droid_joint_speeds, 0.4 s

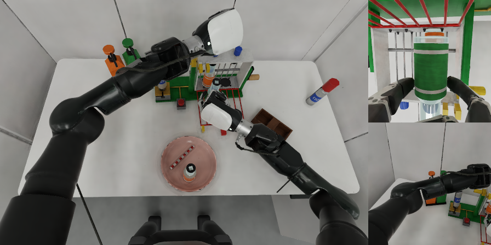R joints -28 -37 42 0 -126 1 -16, 514 -124 136, 99 -7 -14, 7 100 0, 41, tips 5 118 185, 6 181 179, 0 118 110, -25 125 117, -49 124 113. L joints -76 14 -56 25 73 -10 -10, 608 -123 291, 76 -6 -64, 11 -97 22, 36, tips 5 122 190, 5 176 186, 10 119 114, 34 124 118, 58 125 113. Camera 151 2 717, 40 -3 -92, -2 -100 3

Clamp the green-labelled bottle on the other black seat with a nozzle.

[0.06, -0.14, -0.09, 0.10, 0.06, 0.11, -0.15, 1.00, 0.000, 0.000, 0.000, 0.000, 0.000, 0.000, 0.000, 0.000, 0.000, 0.000, 0.000, 0.000, 0.000, 0.000, 0.000, -0.14, -0.11, -0.40, 0.17, 0.08, 0.07, 0.25, 0.56, 0.000, 0.000, 0.000, 0.000, 0.000, 0.000, 0.000, 0.000, 0.000, 0.000, 0.000, 0.000, 0.000, 0.000, 0.000]
